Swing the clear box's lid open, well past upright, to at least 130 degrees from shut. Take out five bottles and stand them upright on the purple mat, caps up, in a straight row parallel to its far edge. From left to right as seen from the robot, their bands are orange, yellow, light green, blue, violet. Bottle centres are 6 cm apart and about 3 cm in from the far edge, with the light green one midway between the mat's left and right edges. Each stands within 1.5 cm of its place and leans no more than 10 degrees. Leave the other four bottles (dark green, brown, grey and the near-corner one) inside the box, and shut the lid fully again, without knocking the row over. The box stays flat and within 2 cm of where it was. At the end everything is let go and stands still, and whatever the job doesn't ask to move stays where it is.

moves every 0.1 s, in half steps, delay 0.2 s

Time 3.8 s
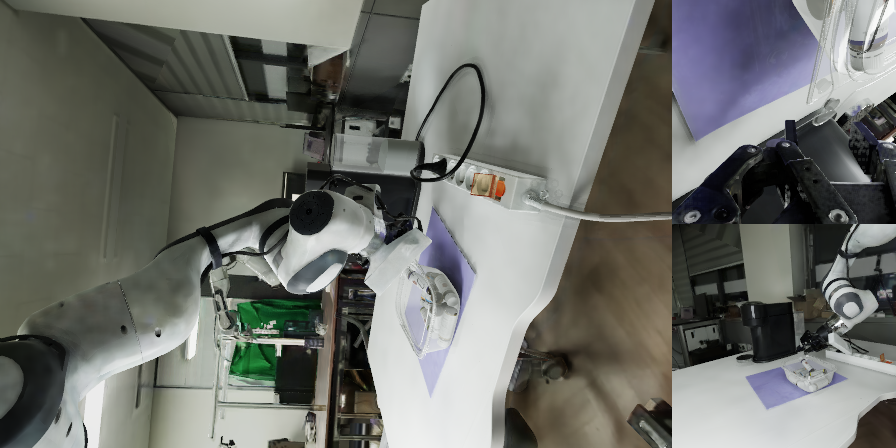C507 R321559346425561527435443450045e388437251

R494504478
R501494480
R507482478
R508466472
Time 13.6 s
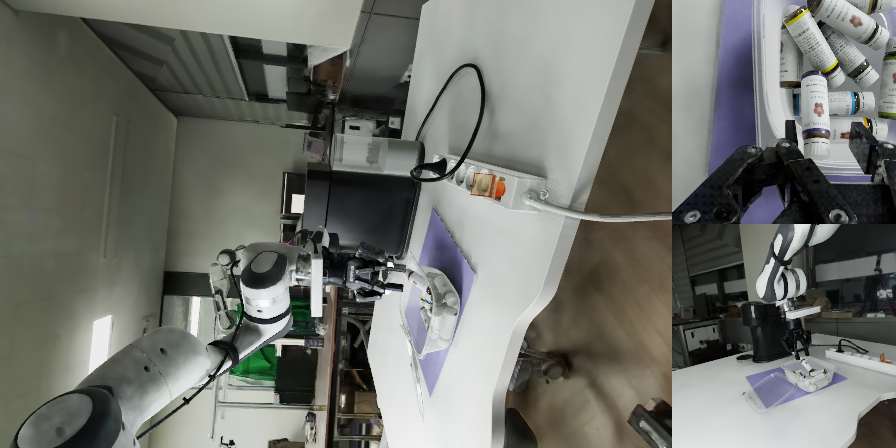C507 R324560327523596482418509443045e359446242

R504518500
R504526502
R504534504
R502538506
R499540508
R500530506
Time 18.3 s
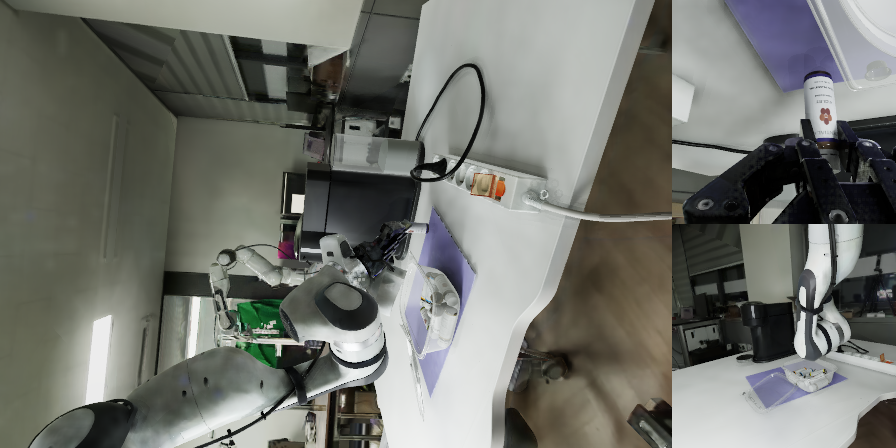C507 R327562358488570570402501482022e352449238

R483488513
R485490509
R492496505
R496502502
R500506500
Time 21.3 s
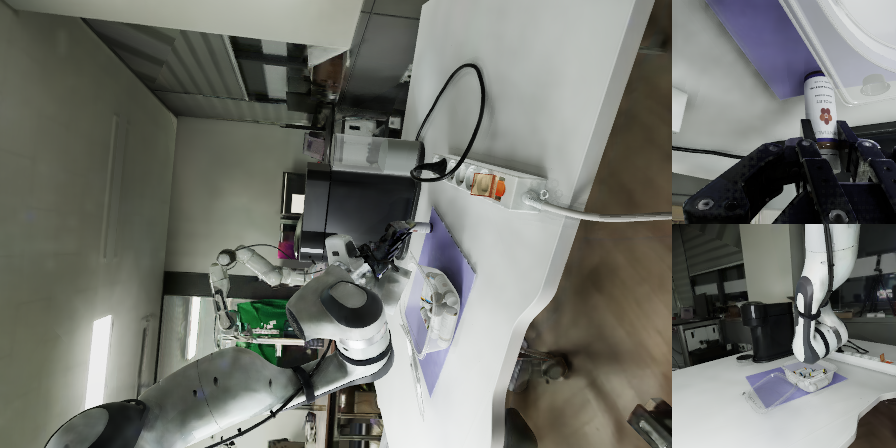C507 R326565359489570570401501484031e351452239

R500502498500500500512
R500502498
R498502498
R500502498
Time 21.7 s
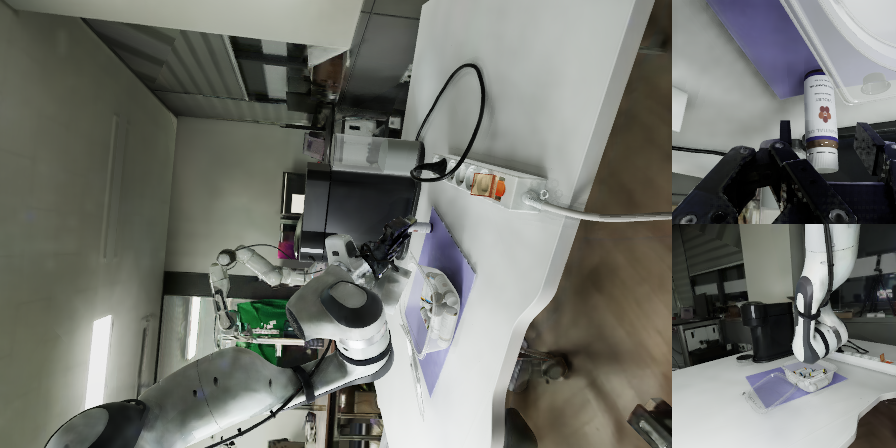C507 R326565359489570570401501484052e351451238

R500502500
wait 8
R503482486
R506466474
R509432459
R514402445
R514398445489506507500
R513408449477514516500
R515426449460526525483
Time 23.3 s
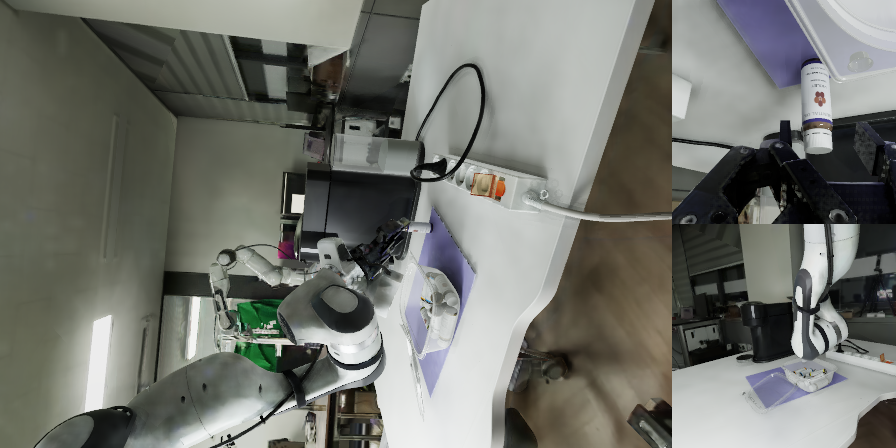C507 R325558357489570571401500485052e352445236

R514434447448538535483
R512442441439552540486
R511448433435560540495
R505462422434570532500
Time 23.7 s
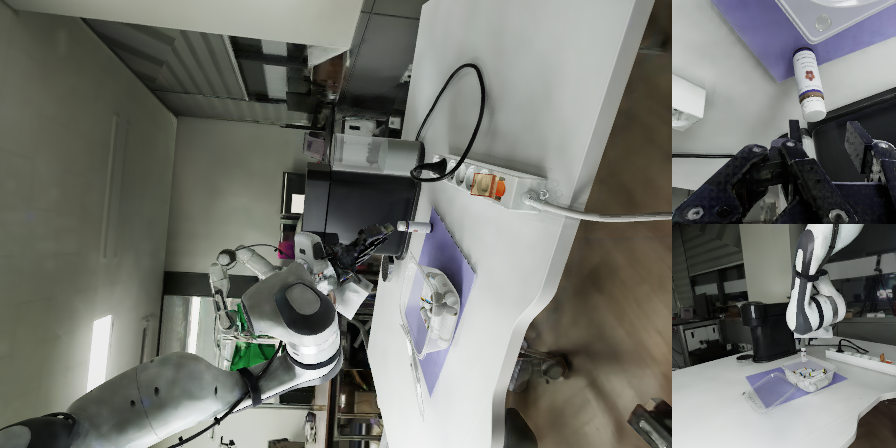C507 R327550352490583556401486504035e359432233

R502474418434576526500
R504488418439584514500
R510498418444588502500
R513506421453592489500
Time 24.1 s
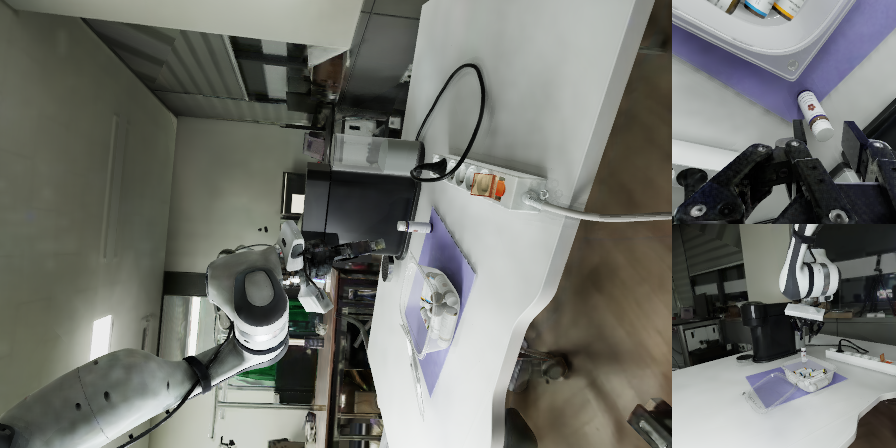C507 R328546341492596527413481544034e364424230

R513510425457594477500
R515516433466596464500
R518522441473594454500
R521530453484592441500
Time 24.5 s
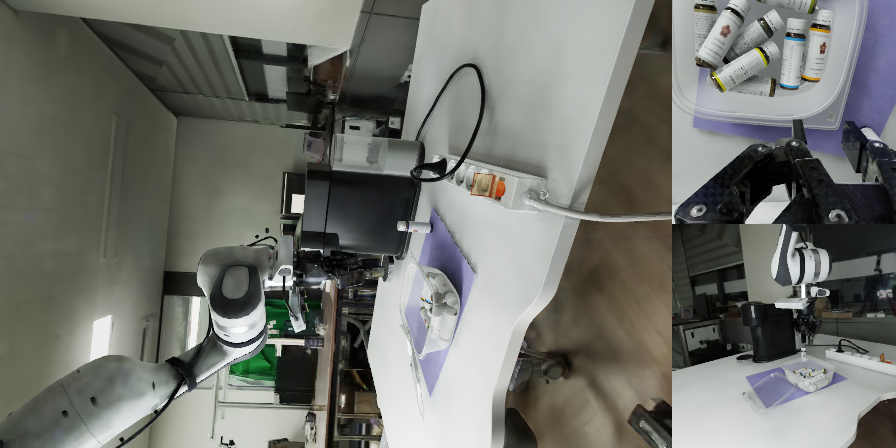C507 R329546326505600500441503581034e360425227

R525534462490588433500
R524536474501584424500
R525536484508578418500
R522532497516566419500
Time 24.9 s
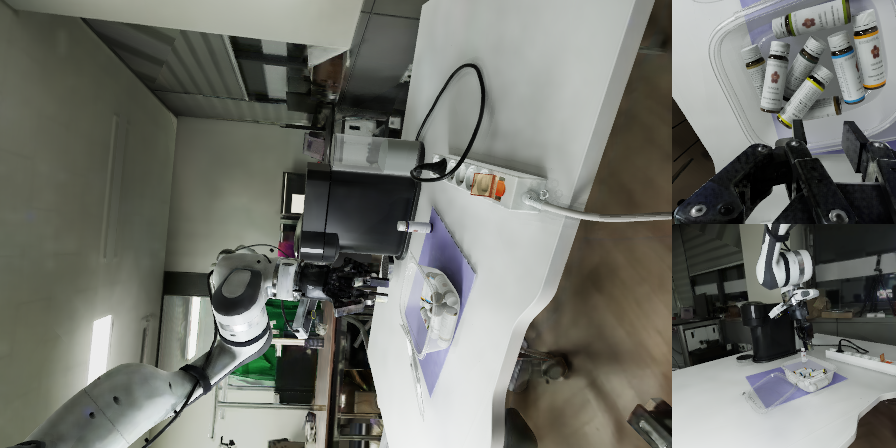C507 R330550315528594481486524596034e351435227

R519530509521556423500
R519530519523542433500
R516528525522532443500
R516542527519520461500
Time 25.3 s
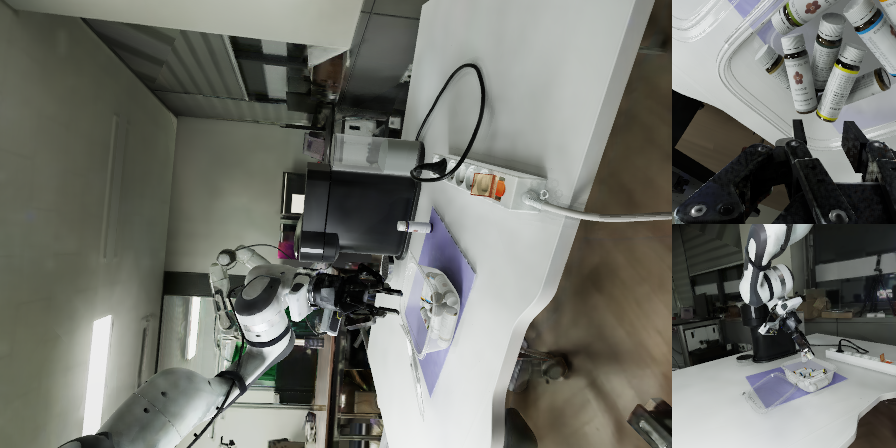C507 R332555310552581471523519595034e344452231

R518556529514512475500
R518542527511508485500
R516522525509506489500
R512502523509506493500
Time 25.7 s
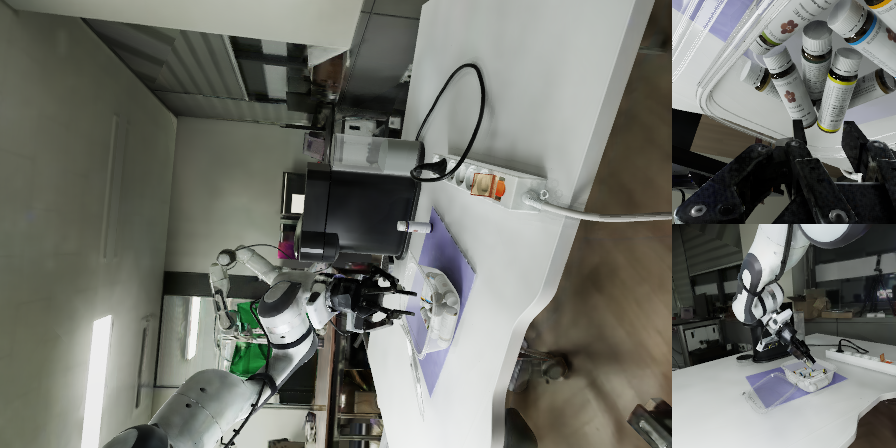C507 R333563311561574471532511594034e342465234

R507490520508504495500
R507488517506504496500
R509490515506504494500
R509492513504504494500
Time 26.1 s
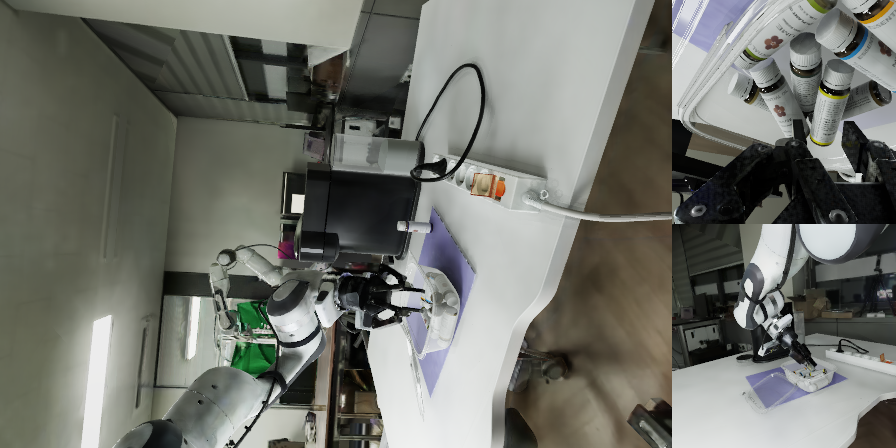C507 R333564312561574471533510594034e343468235

R507498509
R504502506
R502506502
R498504498
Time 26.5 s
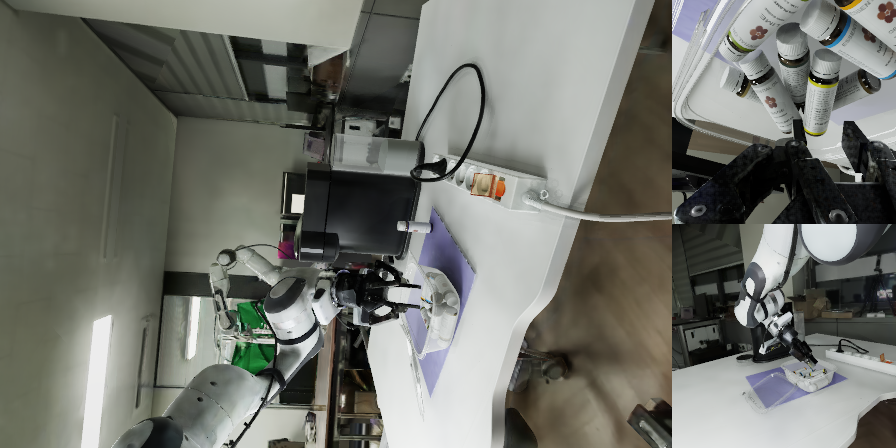C507 R334563314562573471535507594034e343469236

R498502498
R498500498
hold
hold
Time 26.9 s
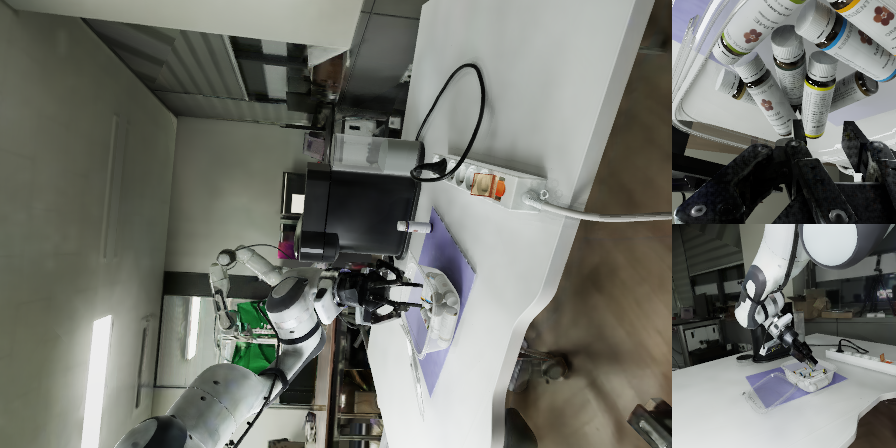C507 R334563314563572472534507594034e344470236

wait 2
R504508498
R506516498
R510524497
R514530497
R514534497
R514538499
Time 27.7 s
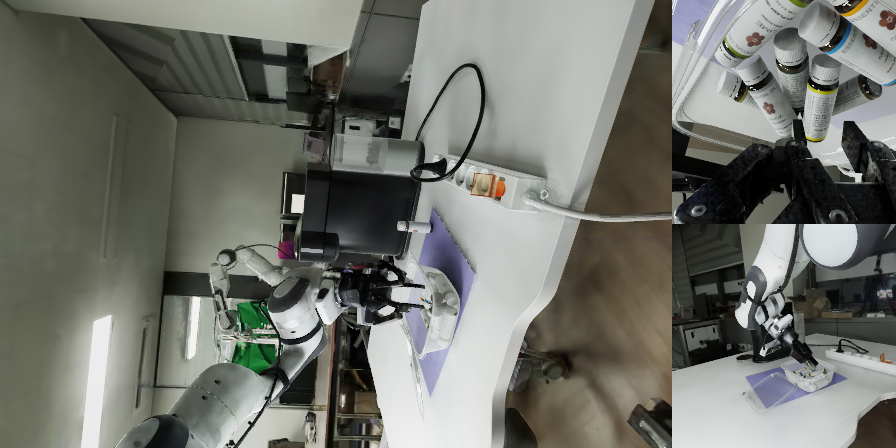C507 R335565313563572471535508593034e344470236

R510534499
R510530499
R506522500506498504492
R504516502506498504492
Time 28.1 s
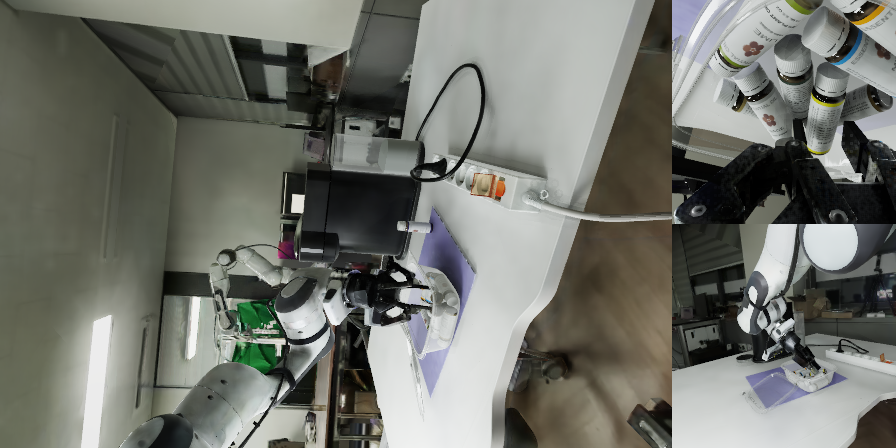C507 R337569312563571470535508593034e344471236

R502512500504498502494
R502510496
R502510498
R502510498
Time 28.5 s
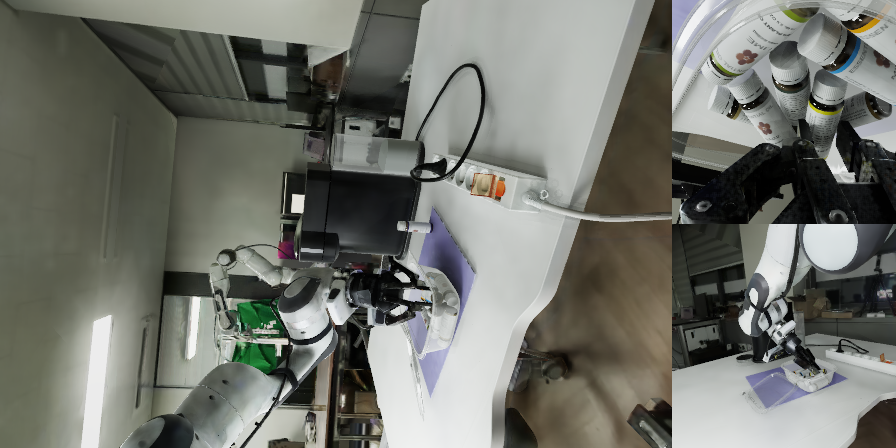C507 R337570312563572471535508594026e343471236

R502510498
R502510498
R502510498504500502475
R504510498504500502475
R506508498502500502477
R506506498502500502478
R506506498500500502479
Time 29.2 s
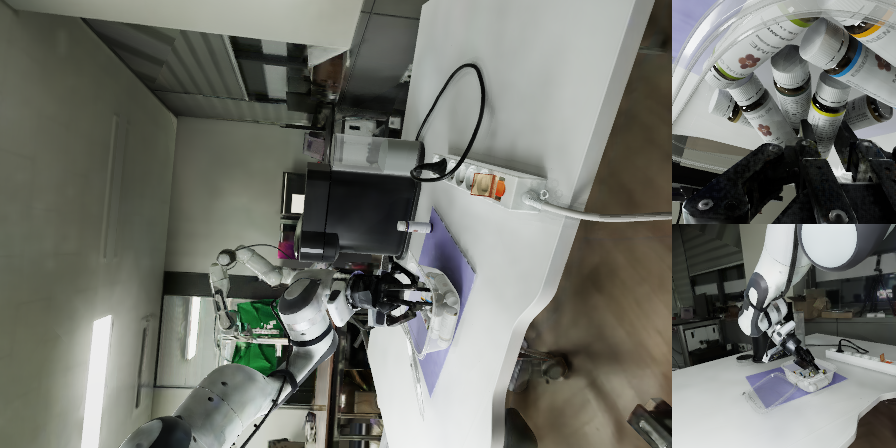C507 R337570312563573472534507594022e343470235

R506506498
R506506498
R506506498
R506506498
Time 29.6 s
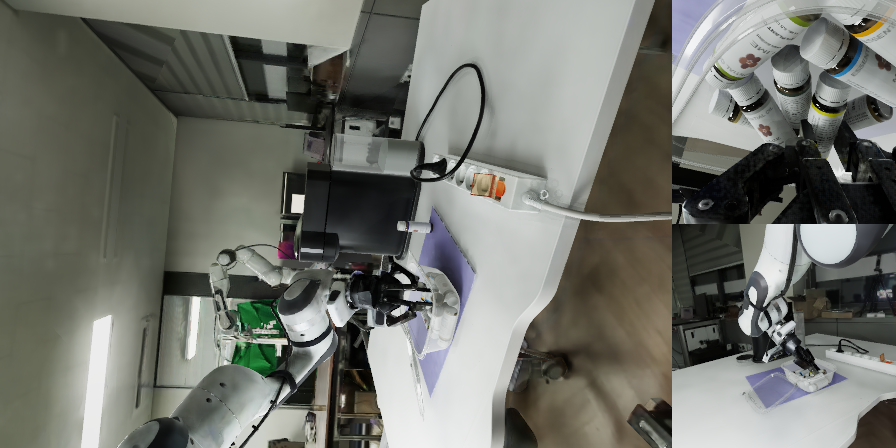C507 R337570312562573472534507594022e343469235

R508492495
R511478491
R511454489
R513432487
R509410489499500512490
R507398490498502524490
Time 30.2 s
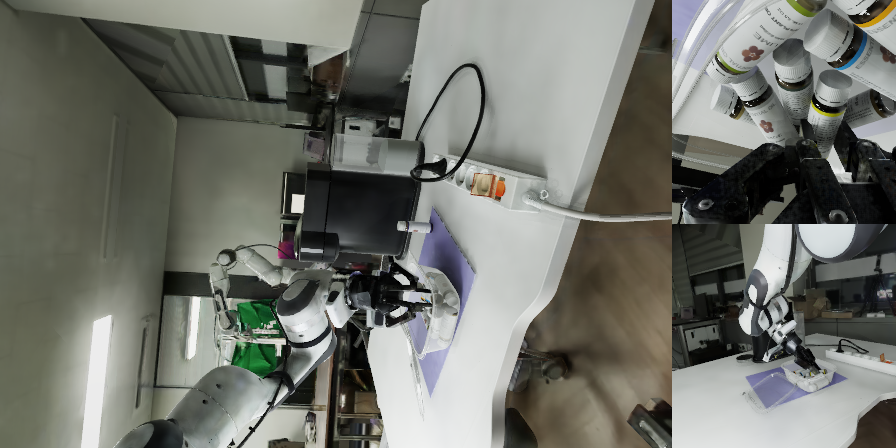C507 R337569311562573472535507594022e342466234

R509394489495502544490
R511394487492504562490
R517404481490506582490
R524412478492508596490
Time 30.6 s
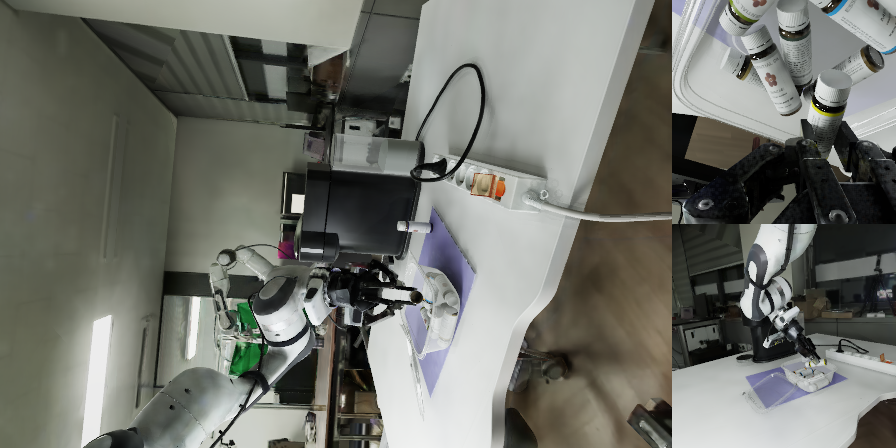C507 R337556313551581472534510593022e345451231

R532432474495508606490
R536448472499506610490
R540464471505504611490
R544474473511504611490
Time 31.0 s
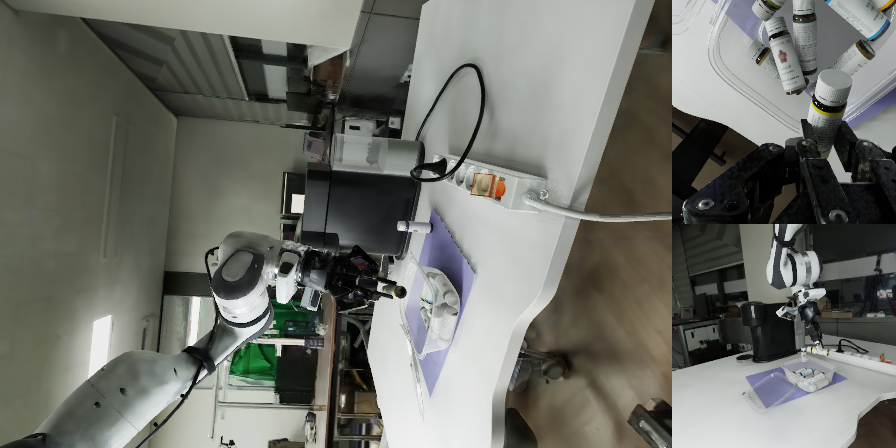C507 R341548313508595469529528592022e358430230

R550484479519504608490
R557488488527506606490
R563496494535508601490
R564502502544510597490
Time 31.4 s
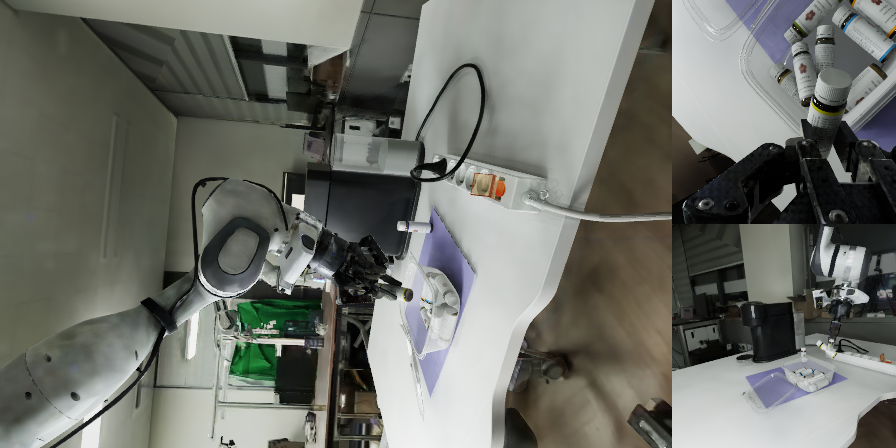C507 R349548309455585473514536592022e376420232

R556514502550512590490
R548526507554512586490
R535542512553514570490
R525556518552514558490
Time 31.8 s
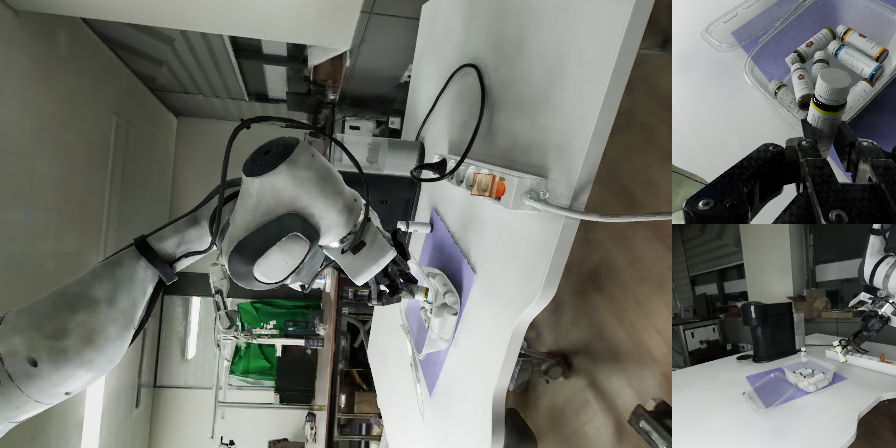C507 R358552307420559493506521598022e390421239

R515558517538510537490
R509552515524506524490
R507538517517504513490
R508524523513502509490
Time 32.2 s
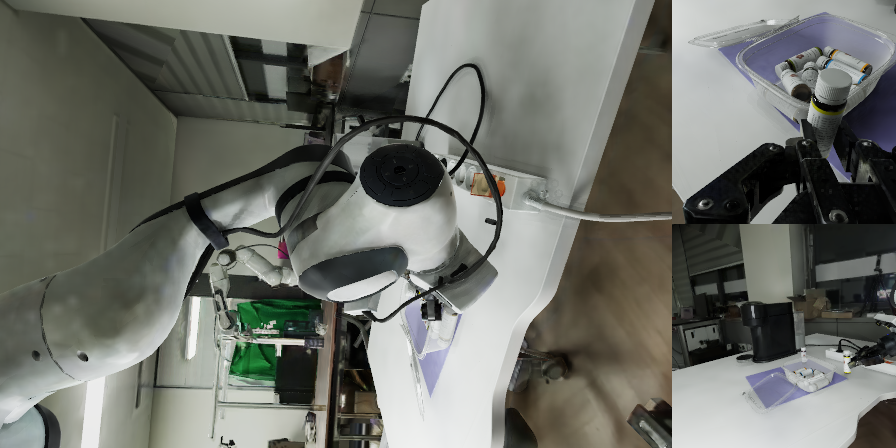C507 R361563304409541506509505599022e397429247

R510508529512502507490
R514498533510504507490
R514492533510504507490
R514490533510504507490
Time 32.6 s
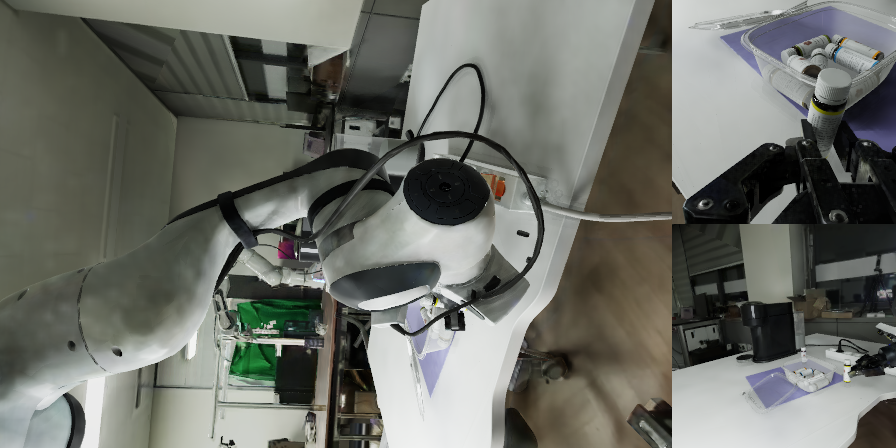C507 R360567303409540507509503600022e398433250

R514490531508504507490
R514490531508504507490
R514494525506502506490
R511498517504502504490
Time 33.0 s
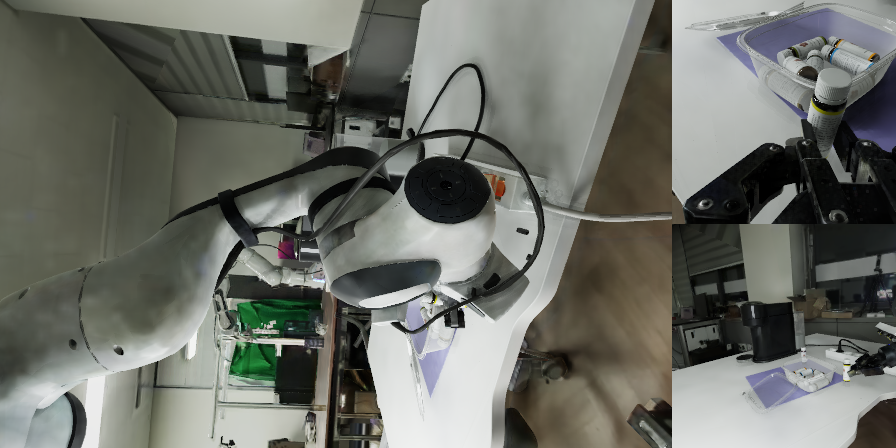C507 R360566305408539508510502600022e398433250

R507502509
hold
hold
R496498498
